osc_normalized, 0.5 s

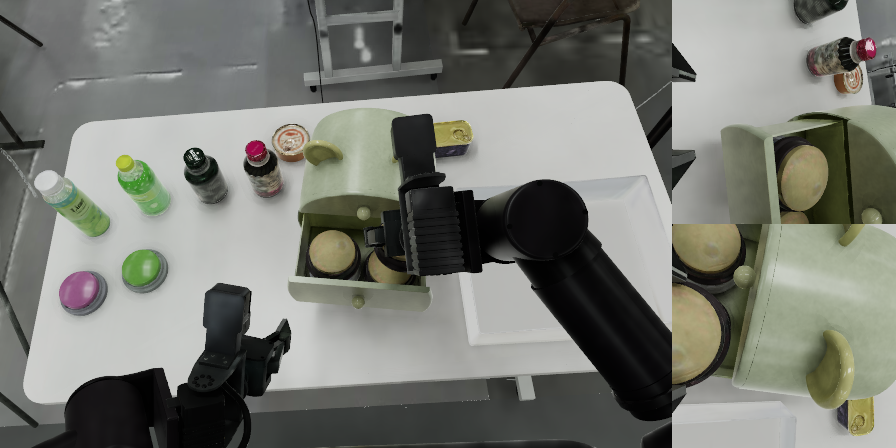R 447 -58 242, 37 4 -93, 8 -100 -1, 71. L 340 147 173, 67 -14 -73, -21 -98 0, 49. Camera 150 -1 909, 43 5 -90, 0 -100 -6

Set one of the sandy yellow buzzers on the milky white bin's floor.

[0.063, -0.763, -0.288, 0.000, -0.003, -0.149, -0.06, 0.000, 0.000, 0.000, 0.000, 0.000, 0.000, 0.05]
